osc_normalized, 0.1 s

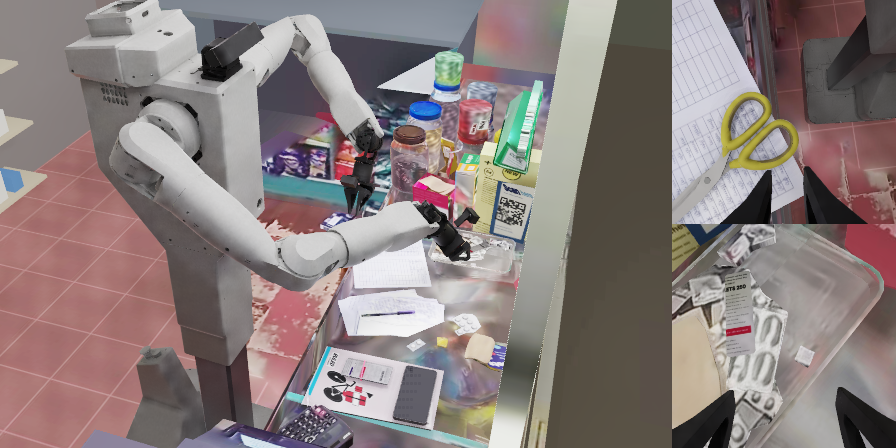R 646 285 60, 41 51 -76, 69 -71 -10, 62. L 318 299 104, -3 -50 -87, -100 7 -1, 19. Base. Head 0 59. Camera 932 -1383 1284, -31 77 -56, 93 37 0

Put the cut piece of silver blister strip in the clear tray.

[-0.037, -0.069, 0.013, -0.002, -0.004, -0.023, -0.40, 0.000, 0.000, 0.000, 0.000, 0.000, 0.000, 0.55, 0.000, 0.000, 0.000, 0.000, 0.000]
